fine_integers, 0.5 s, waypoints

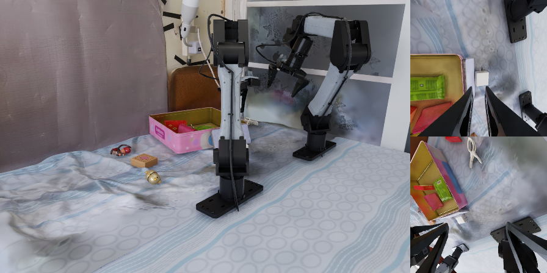R 170 -262 197, 31 21 -93, -64 -68 -37, 98. L 222 -79 148, -26 -16 -95, -94 28 21, 23. Camera -494 851 455, 65 -69 -33, -73 -69 0
17032,-26244,19669,-26027,10502,-3007,9771,22175,-7910,14817,17180,-22536,-498,2282

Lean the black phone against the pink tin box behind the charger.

17042,-26242,19663,-26038,10511,-3017,9820,22147,-8168,18481,17138,-22640,239,6018
